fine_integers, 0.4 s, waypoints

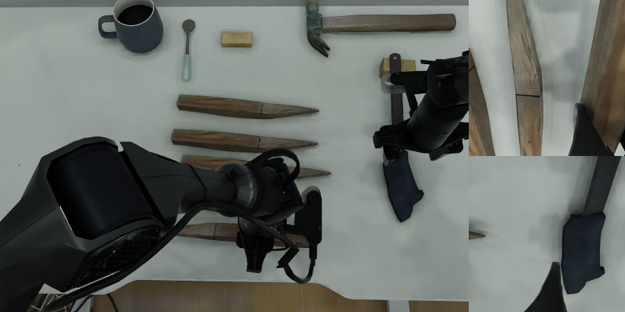R 335 -258 88, 1 0 -100, 10 -100 0, 68. L 214 -5 55, 3 10 -99, -99 10 -2, 27. Camera -5 0 842, 41 3 -91, 0 -100 -3
33510,-25793,8840,31365,1515,139,6847,21362,-470,5467,-20456,22558,815,2705

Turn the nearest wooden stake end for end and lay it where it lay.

33523,-25804,8843,31371,1519,141,6948,21291,1768,7012,-28028,12816,1629,0
